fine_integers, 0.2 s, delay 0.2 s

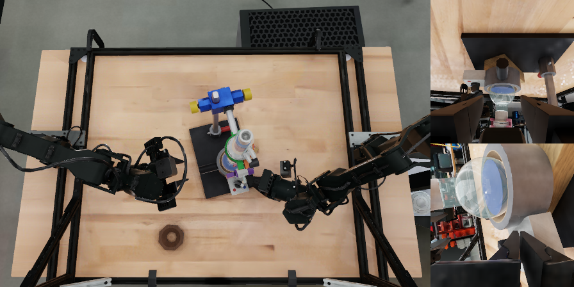R -79 -93 90, 32 85 -42, -14 -40 -91, 0. L -61 90 148, 18 -69 -70, 97 25 0, 42. Camera -160 -3 949, 21 1 -98, 0 -100 -1
-7938,-9317,8987,-19833,3492,-2398,0,-6115,9036,14800,14879,19277,-6302,4239

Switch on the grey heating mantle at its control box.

-9964,-8639,8963,-19866,3474,-2411,0,-6134,9029,14816,14884,19256,-6323,4324
